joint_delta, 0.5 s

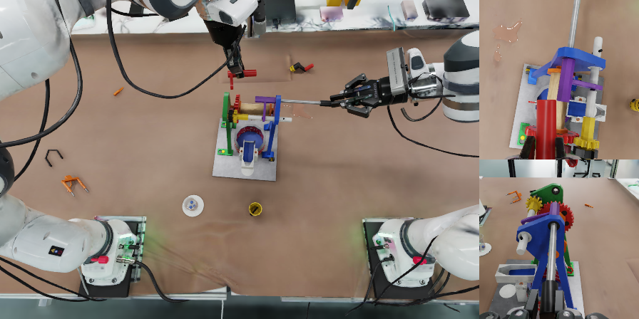R joints 28 -28 -12 -155 73 129 -118, 379 -239 322, 9 87 -48, 100 -9 3, 16. L joints -16 12 -30 -88 -8 104 42, 430 41 398, -10 -23 -97, -99 -6 12, 18. Camera -10 28 930, 33 2 -94, 0 -100 -3

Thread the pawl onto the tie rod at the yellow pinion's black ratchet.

R500500500500500500500484 L513453486382439552598482
